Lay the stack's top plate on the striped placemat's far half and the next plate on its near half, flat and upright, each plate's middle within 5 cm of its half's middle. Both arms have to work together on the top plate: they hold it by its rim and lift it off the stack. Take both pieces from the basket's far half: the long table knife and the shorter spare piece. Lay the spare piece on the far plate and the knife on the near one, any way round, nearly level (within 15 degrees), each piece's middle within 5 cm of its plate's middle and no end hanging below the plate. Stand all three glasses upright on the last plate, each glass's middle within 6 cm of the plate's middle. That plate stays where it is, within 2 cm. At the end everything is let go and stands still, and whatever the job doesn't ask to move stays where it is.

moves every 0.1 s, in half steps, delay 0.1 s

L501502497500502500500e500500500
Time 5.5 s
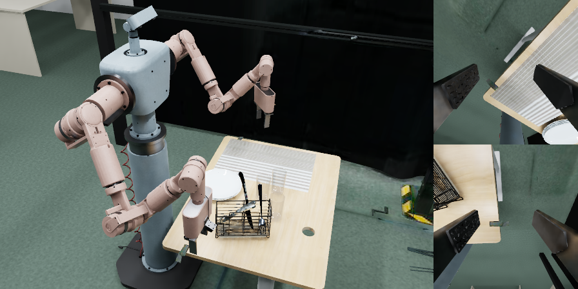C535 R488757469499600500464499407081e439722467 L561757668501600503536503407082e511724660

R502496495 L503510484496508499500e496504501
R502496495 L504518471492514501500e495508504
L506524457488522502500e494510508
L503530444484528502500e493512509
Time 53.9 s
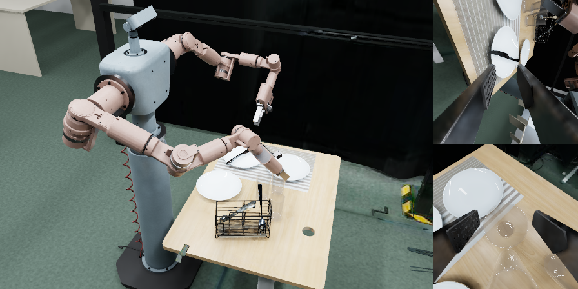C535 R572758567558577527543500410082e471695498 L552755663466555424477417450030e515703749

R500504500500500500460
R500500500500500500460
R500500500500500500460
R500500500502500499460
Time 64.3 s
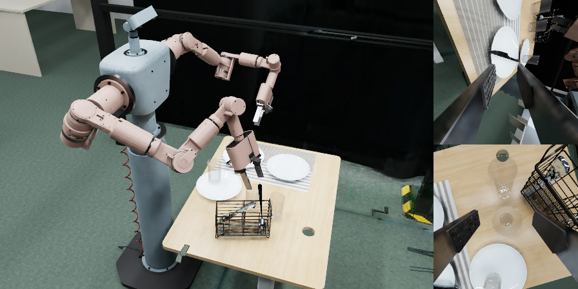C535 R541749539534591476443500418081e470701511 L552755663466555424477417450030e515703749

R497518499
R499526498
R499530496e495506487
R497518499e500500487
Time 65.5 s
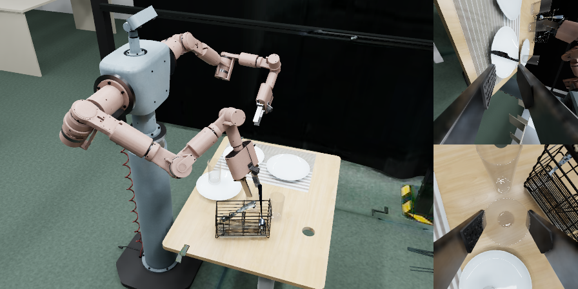C535 R541759538534591475443500418061e468705509 L552755663466555424477417450030e515703749

R500500500500500500460
R500488500
R500478500
R502472499
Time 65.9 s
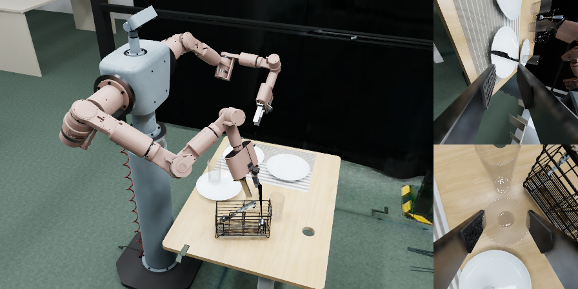C535 R540758537533591475442499419061e468704508 L552755663466555424477417450030e515703749

R502468499e511476490
R500468500e511474490
R502468499
R502480499
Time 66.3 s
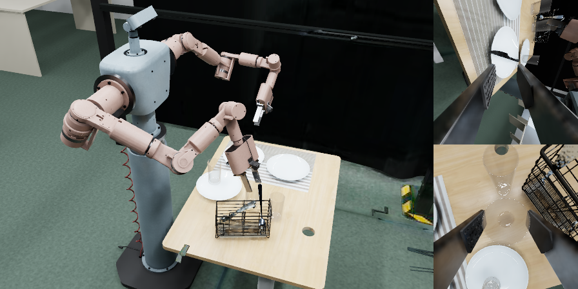C535 R540752538534591475442499418061e470701508 L552755663466555424477417450030e515703749

R502492499
hold
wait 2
R485500546500480500490e497508503
R441502642500434500490e491520516
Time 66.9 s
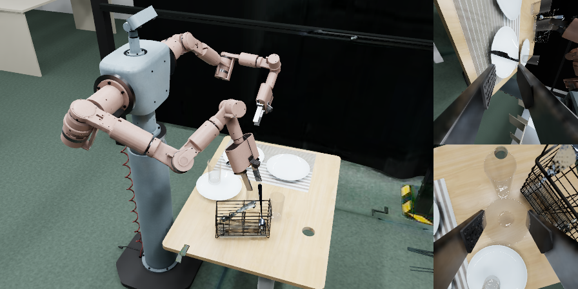C535 R540750540535591477447499416061e470701509 L552755663466555424477417450030e515703749

R390506709502400499490e486530526
R387508672502418499490e487526522
R442506576500464500490e494512513
R486502515500492500490
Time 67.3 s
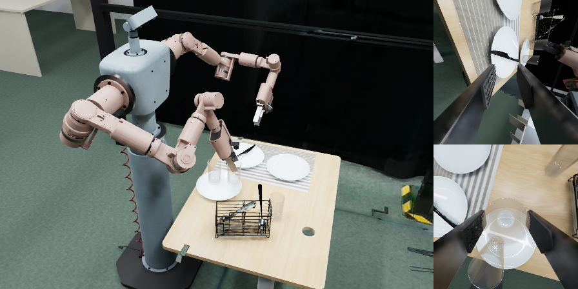C535 R521752572542591498496500400061e468704512 L552755663466555424477417450030e515703749

hold
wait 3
R493508498
R484518497
R482524496
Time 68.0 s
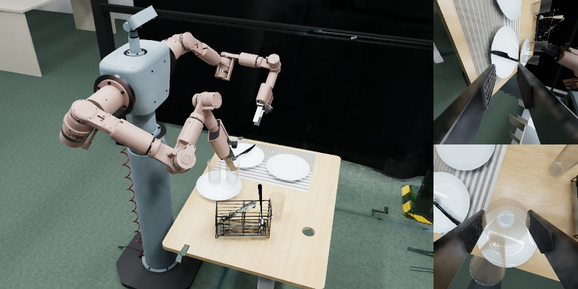C535 R520753572542591499496500400061e468705511 L552755663466555424477417450030e515703749

R482524496
R486518497
R493512498
R497510499e504494492
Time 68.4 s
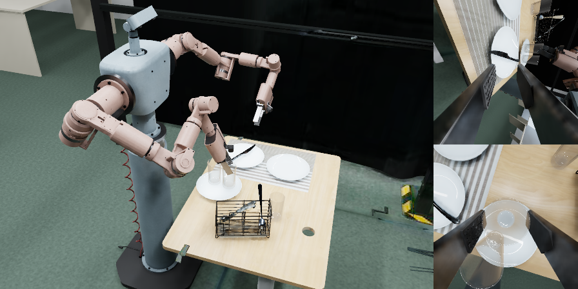C535 R517756571542591499497500400061e466708510 L552755663466555424477417450030e515703749

R500510500e506490492
R502506499
R500504500500500500522
R500502500500500500522
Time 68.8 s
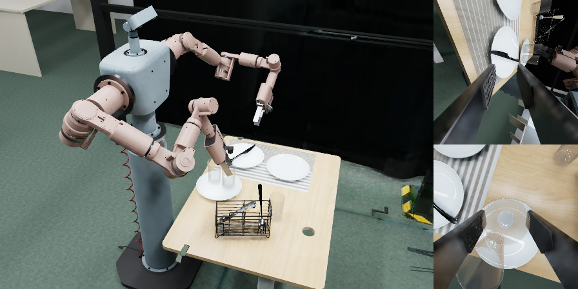C535 R517758571542591499497500400068e467707509 L552755663466555424477417450030e515703749

R499500498500500500514
hold
hold
hold
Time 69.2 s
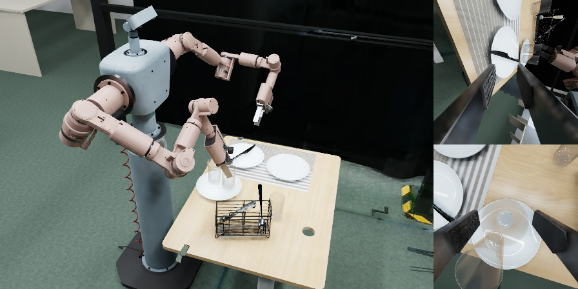C535 R517758571542591499496500400082e467707509 L552755663466555424477417450030e515703749

R500488500
R500476500
R500470500
R501482502
R501482502
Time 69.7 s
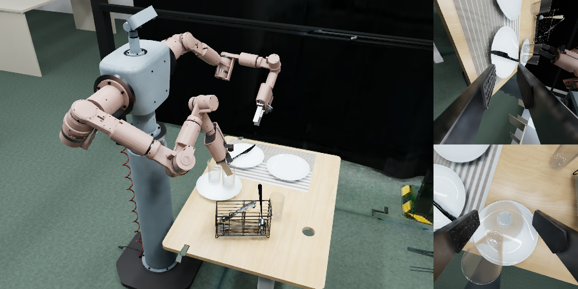C535 R517754571542591498496500400082e468705509 L552755663466555424477417450030e515703749

R500474500
R501470502e515470499
R501480502e512474498
R502480499
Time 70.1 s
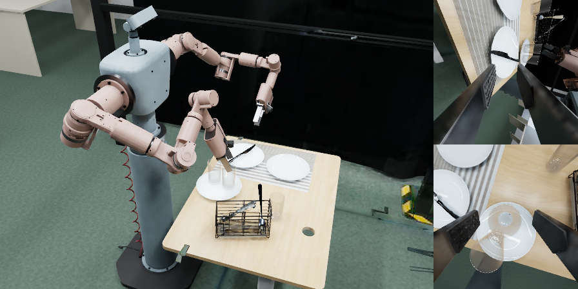C535 R518749571542591498496500400082e470701509 L552755663466555424477417450030e515703749

R500474500
R500470500
R501482502
R501492502
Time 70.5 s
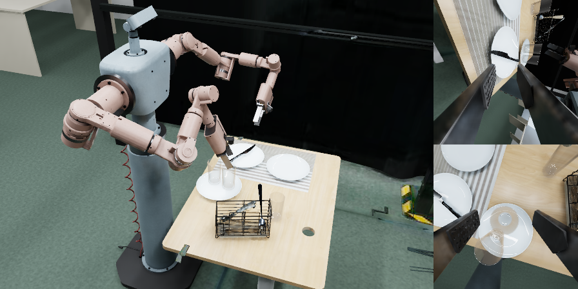C535 R518745571542591498496500400082e471698509 L552755663466555424477417450030e515703749

Re503490497
Re503490497
hold
hold
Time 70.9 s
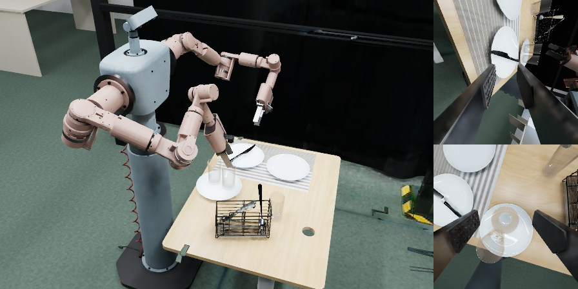C535 R517744571542591498496500400082e472697510 L552755663466555424477417450030e515703749

hold
R508496497500504500500e502496499
R530482489504514499500e503494503
R562464478509526495500e504490505
R586448463514538493500e506484506
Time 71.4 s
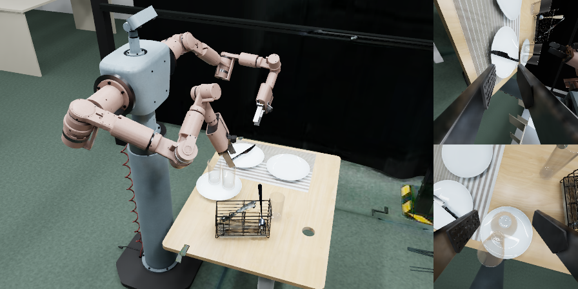C535 R524741568543590497487503401082e472696510 L552755663466555424477417450030e515703749

R599438443517548494500e509480507
R605434424520556497500e510474511
R599436409523562498500e513470512
R586446395524566502500e513466512
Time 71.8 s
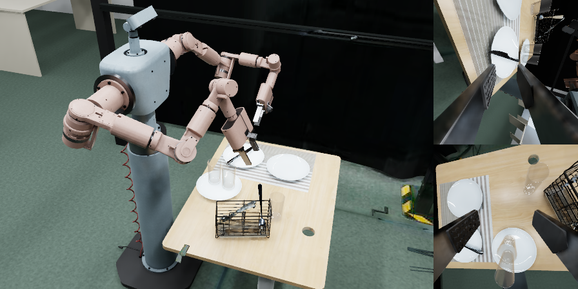C535 R545729553543590492449517415082e474691512 L552755663466555424477417450030e515703749

R568462388524566508500e513462512
R546478390526564514500e513460512
R521492399526560518500e512460510
R501508415525554523500e512458509
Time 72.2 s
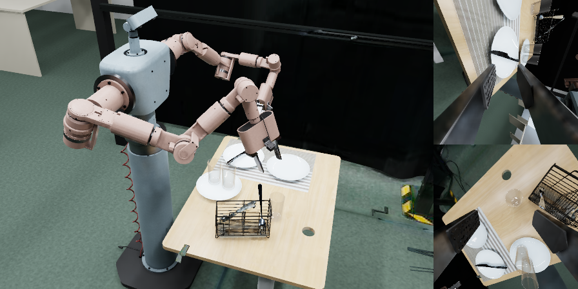C535 R555724530530595491415522452082e477684515 L552755663466555424477417450030e515703749

R485520435524546525500e511458507
R473526454522540526500e508462506
R467526474520532525500e508464504
R466524489517524524500e507468502
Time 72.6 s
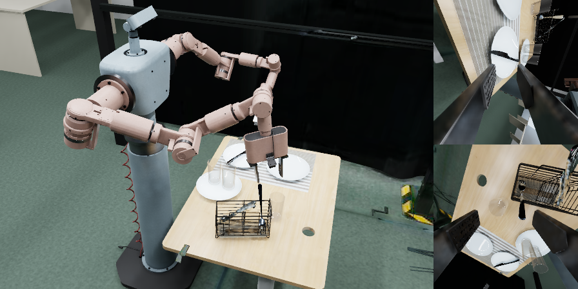C535 R551728520512599498403511479082e479678516 L552755663466555424477417450030e515703749

R470518498514516521500e505472502
R475512502509510514500e503482501
R484506504507506508500e502494499
R494502502e500496500
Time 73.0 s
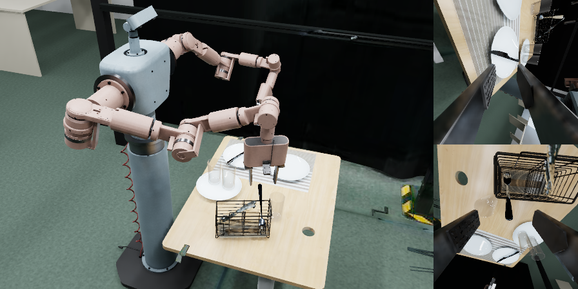C535 R545732519499600507400500491082e480673516 L552755663466555424477417450030e515703749

hold
hold
hold
hold
R501512502499498498463
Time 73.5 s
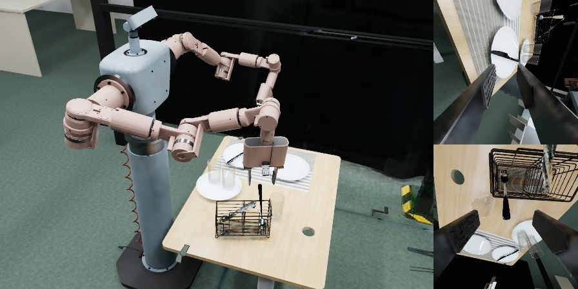C535 R544732520498600507400499492082e480673516 L552755663466555424477417450030e515703749

R499524503500496500463
R499528503500496500485
R499526503500496500500
R499528503
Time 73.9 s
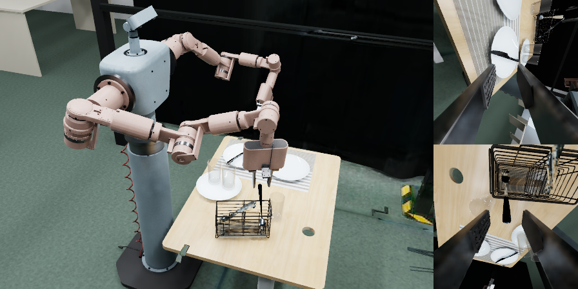C535 R544737520499600507401499489047e479676516 L552755663466555424477417450030e515703749

R499526503500496500500e497514486
R498516501e498508484
R499514496
R499518498498498501500
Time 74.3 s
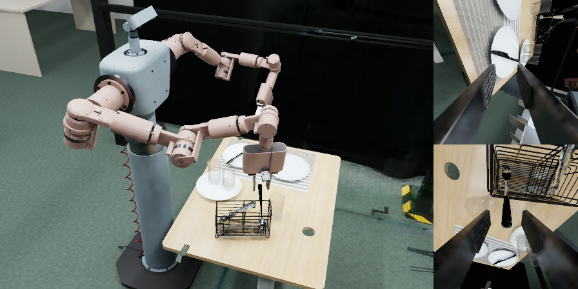C535 R544740521499600507401500486047e479679515 L552755663466555424477417450030e515703749

R500518500
R500516500500498500500
R501514502
R498508501500498500460
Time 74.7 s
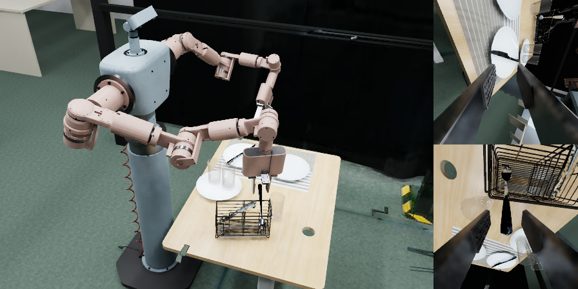C535 R544744521498600507401499485047e478680514 L552755663466555424477417450030e515703749

R500502500500498500460e500498487
R500500500500500500478e500496487
R499500498500500500487
R501500497500500500487
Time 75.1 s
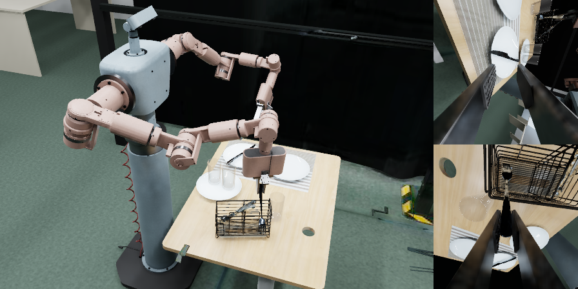C535 R544744521499600507401500484014e478681513 L552755663466555424477417450030e515703749

R499500498500500500487
R499490503
R500478506
R499472509
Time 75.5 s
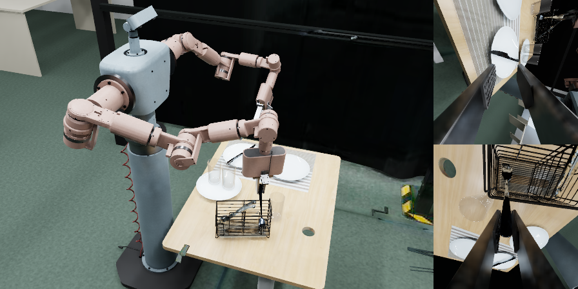C535 R544743521498600507401499484014e478680514 L552755663466555424477417450030e515703749

R499470509
R500480506
R501492502
hold
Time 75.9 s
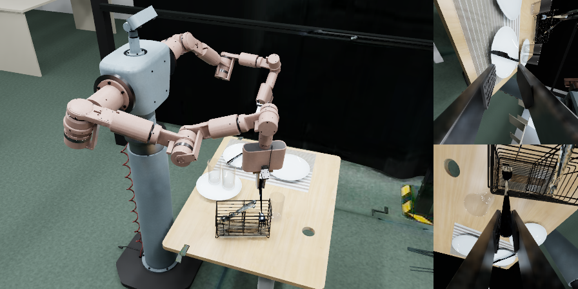C535 R544739522499600507401500484014e479676513 L552755663466555424477417450030e515703749

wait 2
R505442509508504497490e505468490
R502312525526506491490e507406468
R487210534538502482490e502358453
R477246525532500482490e494378460
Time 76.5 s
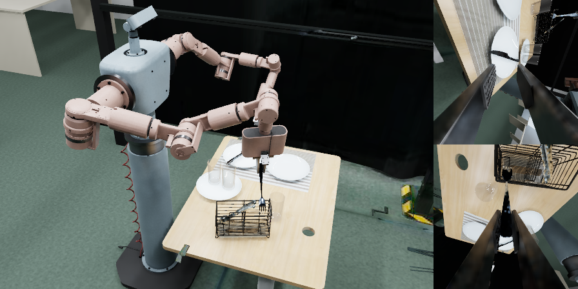C535 R542706528504597523401507487014e480666510 L552755663466555424477417450030e515703749

R486378507514498491490e495438480
R497472499
hold
hold
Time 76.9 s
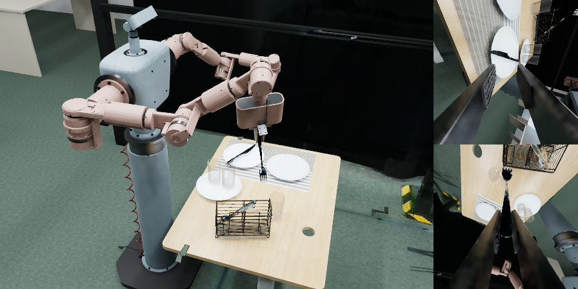C535 R541691529507595529402512487014e479654507 L552755663466555424477417450030e515703749

hold
R504506499497498499490e500504500
R520522495494494494490e501514502
R537544491489488487490e503530501
R554566489483482483490e503546503
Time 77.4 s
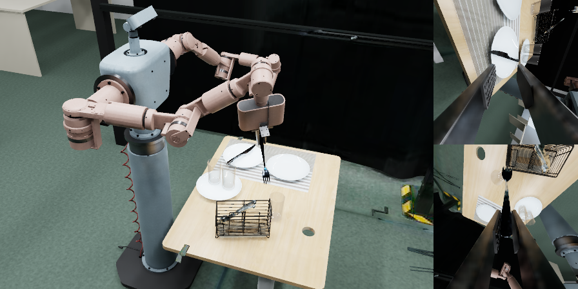C535 R545695527511596525403516482014e479657507 L552755663466555424477417450030e515703749

R566586489479476478490e502556506
R576598492473468473490e500568506
R582610496468460471490e496576508
R583614506466454470490e493580511
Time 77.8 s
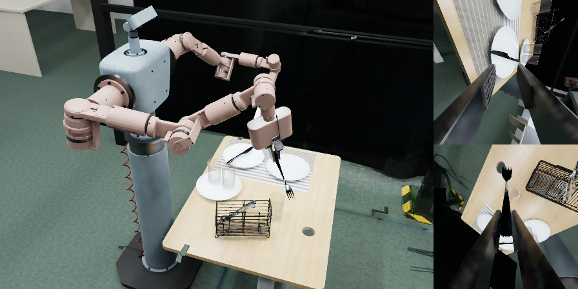C535 R561714525526596511415528455014e479670508 L552755663466555424477417450030e515703749

R579618518461448469490e488586513
R572618536459440468490e483590512
R565616555459434468490e477592513
R551610577461432469490e473588514
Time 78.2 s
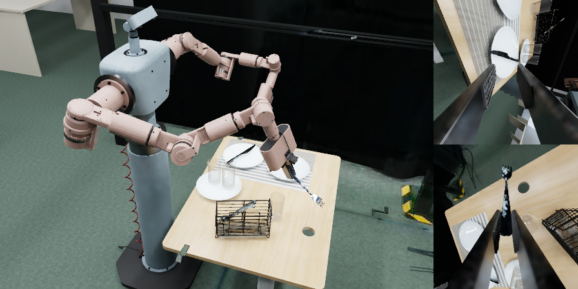C535 R575735530544590500445527421014e476685510 L552755663466555424477417450030e515703749

R536604600463430469490e469586515
R518596621465430468490e466582517
R499588634468430471490e464576517
R481578643471432472490e462568518
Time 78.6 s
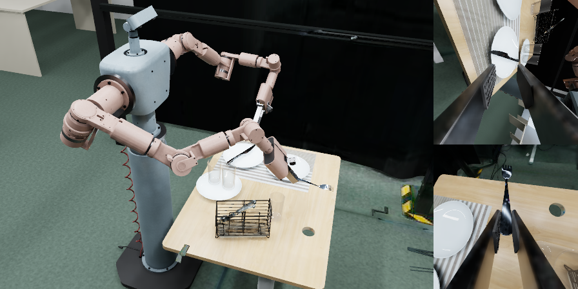C535 R583756555565576507506505400014e469703513 L552755663466555424477417450030e515703749

R467568644477440472490e463562515
R456556639482446474490e464554513
R451544624486452478490e468544511
R452532604489462481490e474536509
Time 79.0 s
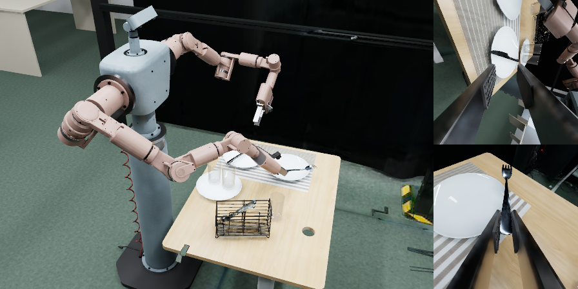C535 R575767583572565525544485412014e462714516 L552755663466555424477417450030e515703749

R459522576493474486490e479526507
R474512547497484492490e489514504
R490506519499494498490e496506501
R497500503
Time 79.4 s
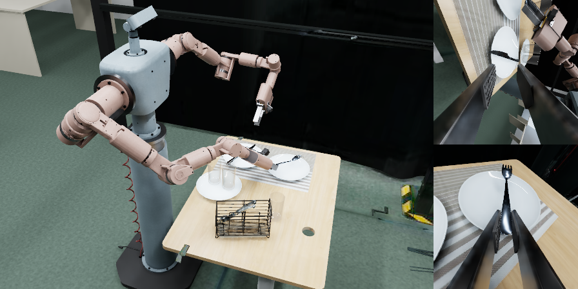C535 R569771593572561533554479419014e459718517 L552755663466555424477417450030e515703749

hold
hold
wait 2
R505506496
R511512494
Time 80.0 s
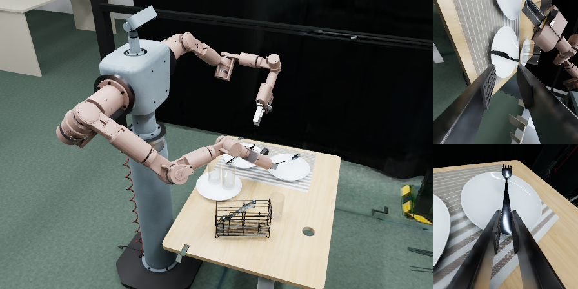C535 R569771594572561533554479419014e459718517 L552755663466555424477417450030e515703749

R511514494
R507506495
R504508499
R502512499
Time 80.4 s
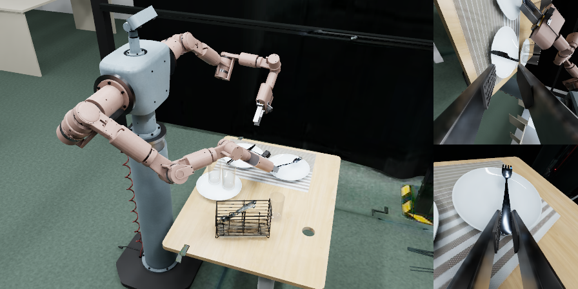C535 R571773592572561533554479419014e459718517 L552755663466555424477417450030e515703749

R500508500
R499502503500500500517
R498500501500500500517
R500500500500500500509
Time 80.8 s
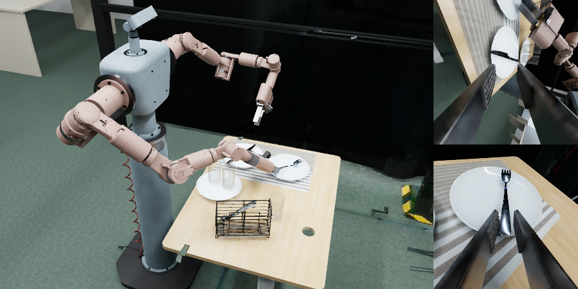C535 R571774592572561533554479419029e459718518 L552755663466555424477417450030e515703749

hold
hold
hold
R497488499500500500526
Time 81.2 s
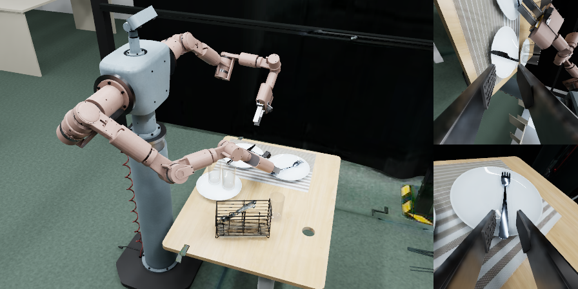C535 R571774592572561533554479419030e459718517 L552755663466555424477417450030e515703749

R495476498500500500526
R497482499500498500509
R499484496500500500527
R497476497500500500527
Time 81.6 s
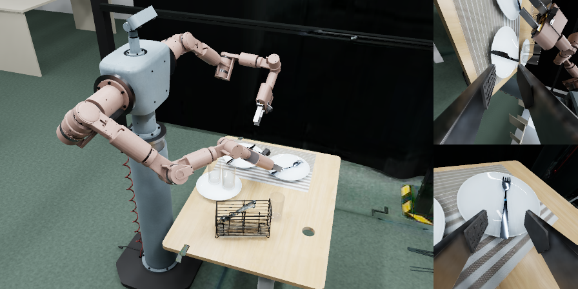C535 R570770593572561533555480419073e460718516 L552755663466555424477417450030e515703749

R497482499500500500509e508490487
R501494497
hold
hold
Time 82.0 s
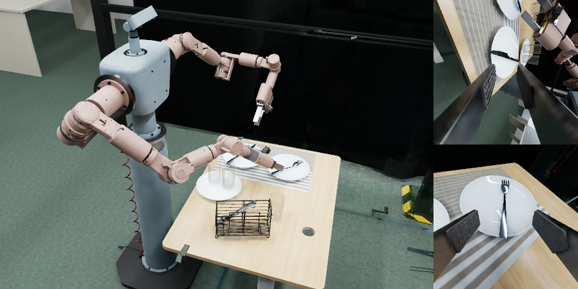C535 R570768592572561533554480418081e461716515 L552755663466555424477417450030e515703749

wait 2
R506500487498502501500e501498497
R525496451491506503500e509488497
R545488405484512508500e519476493
R554480366481520513500e527462492
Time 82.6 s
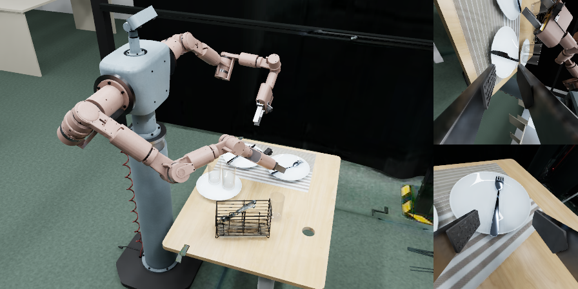C535 R575767583571565526552476418081e463713514 L552755663466555424477417450030e515703749

R551472341480522520500e533450490
R539464329480522526500e537440491
R517454335484520531500e537432491
R492448352489516536500e536428489
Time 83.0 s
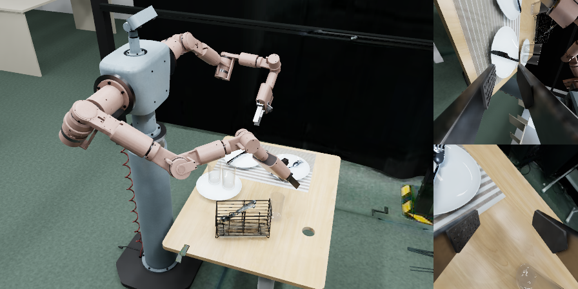C535 R582762549560580506545472415081e469702512 L552755663466555424477417450030e515703749

R470442381498512537500e534424488
R456438412505506537500e529424487
R444436439508500535500e526426491
R441436466513496531500e521432493
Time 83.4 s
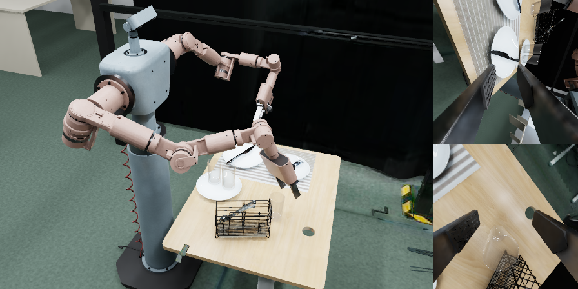C535 R572750529536593504548485414082e475688510 L552755663466555424477417450030e515703749

R446442485516494526500e514442493
R459454498513494519500e511454496
R475470501508496510500e506472498
R492488501e502490499
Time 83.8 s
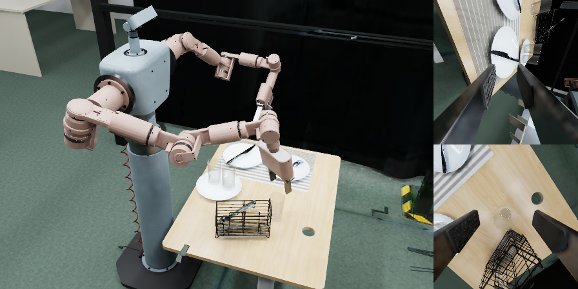C535 R563741527522597513553500415082e478679509 L552755663466555424477417450030e515703749

R500496500
R500498500
hold
hold
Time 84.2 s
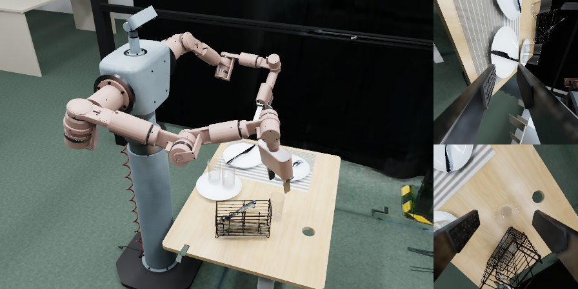C535 R563741527521597514553501415082e478679509 L552755663466555424477417450030e515703749

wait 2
R500512500
R500524500
R500530500
R500530500
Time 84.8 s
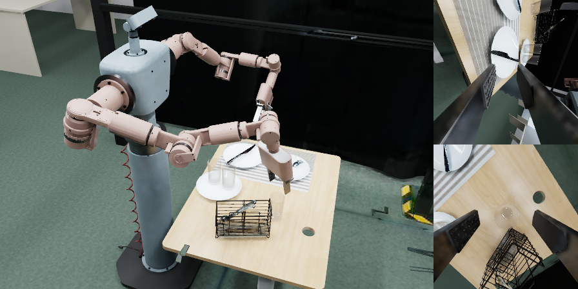C535 R563744527522597514553501415082e478680509 L552755663466555424477417450030e515703749

R500530500
R500530500
R499530498
R499520498
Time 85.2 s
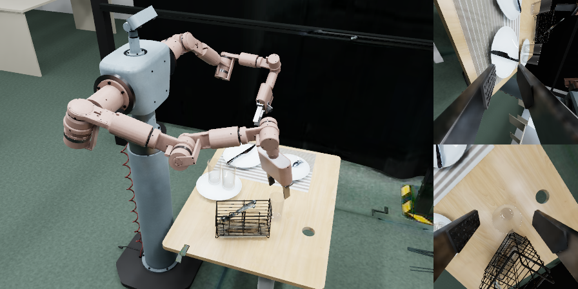C535 R564750528522597514553501415082e477683509 L552755663466555424477417450030e515703749

R500520500
R502526499
R500530500
R500530500
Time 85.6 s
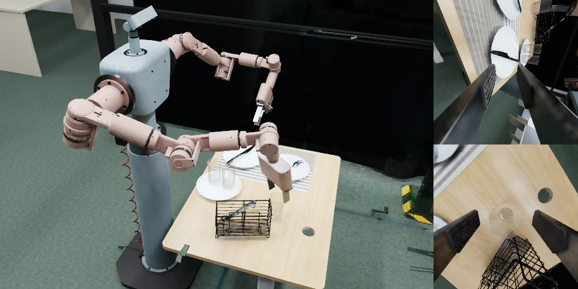C535 R564755527522597514553500415082e477684509 L552755663466555424477417450030e515703749

R500528500e499502492
R500526500e499500492
R499524496
R501518497
